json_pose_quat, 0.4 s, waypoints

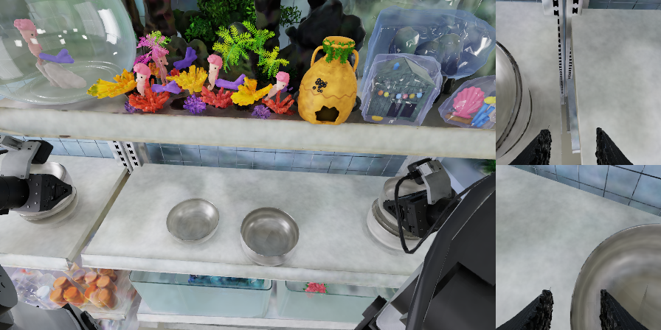R 235 -342 137, 73 27 -62, 33 -94 -1, 34. L 285 367 148, 68 -19 -70, -17 -98 9, 33. Camera -83 -4 555, 73 -5 -68, -5 -100 2
{"right": {"position": [0.235, -0.342, 0.137], "rotation": [0.078, -0.889, -0.150, -0.426], "gripper": 0.034}, "left": {"position": [0.285, 0.367, 0.148], "rotation": [0.075, 0.921, -0.064, 0.377], "gripper": 0.033}}

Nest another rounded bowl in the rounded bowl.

{"right": {"rotation": [0.077, -0.889, -0.150, -0.426]}, "left": {"position": [0.294, 0.399, 0.175], "rotation": [0.044, 0.912, -0.083, 0.400], "gripper": 0.034}}
